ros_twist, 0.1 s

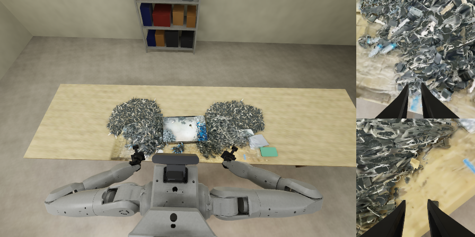R 334 -425 77, 50 -34 -80, -57 -82 -1, 32. L 316 330 77, 60 14 -79, 24 -97 0, 19. Camera 43 -13 1327, 44 2 -90, 4 -100 0

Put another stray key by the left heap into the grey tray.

right_twist: {linear: {x: -0.016, y: -0.054, z: -0.012}, angular: {x: -0.01, y: -0.02, z: 0.00}}
right_gripper: {position: 0.033}
left_twist: {linear: {x: -0.038, y: 0.031, z: -0.035}, angular: {x: -0.02, y: -0.01, z: -0.01}}
left_gripper: {position: 0.019}
